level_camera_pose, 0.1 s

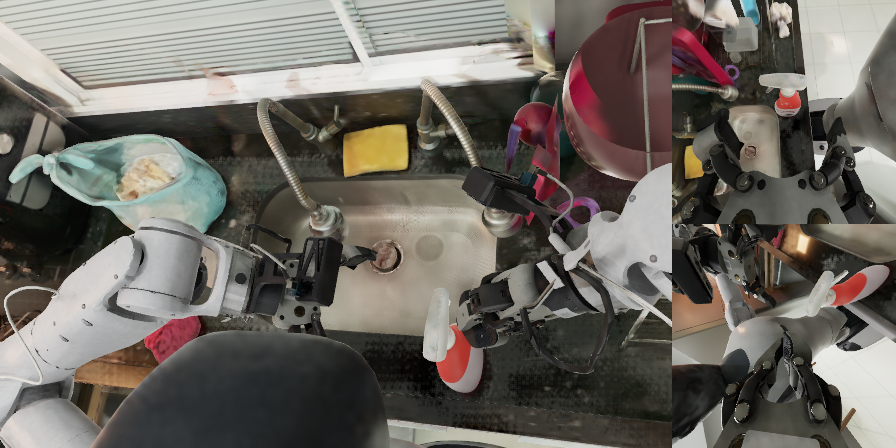R -75 603 121, -80 59 -10, 58 81 8, 0. L -192 674 153, 81 58 -13, -17 1 -99, 119. Camera 978, -31 88 36, 94 33 0
R481651280420559490558581508000 L452668288581558487483501401119

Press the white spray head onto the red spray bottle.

done
